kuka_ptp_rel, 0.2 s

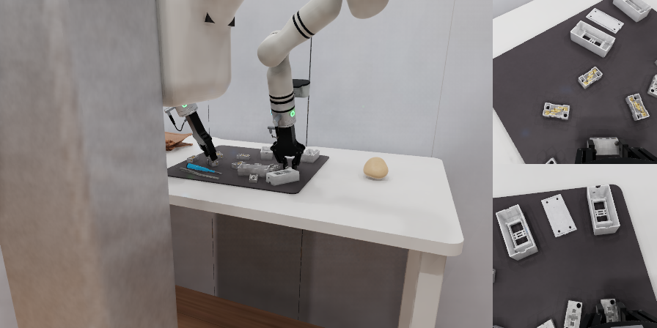R joints 64 100 16 76 42 -57 -83, 375 -108 21, 35 -3 -94, -7 -100 1, 20. L joints -41 -86 151 92 141 44 -220, 345 121 37, 32 -25 -91, -60 -80 0, 35. Camera -517 -386 295, 87 40 -28, 41 -91 0

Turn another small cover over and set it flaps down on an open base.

R: PTP_REL {A1 0.67, A2 -1.15, A3 0.57, A4 2.42, A5 0.63, A6 -1.53, A7 0.55}
R: GRIP(8.3)
L: PTP_REL {A1 -0.37, A2 -0.25, A3 -0.03, A4 -0.41, A5 -0.27, A6 0.00, A7 0.09}
L: GRIP(28.8)
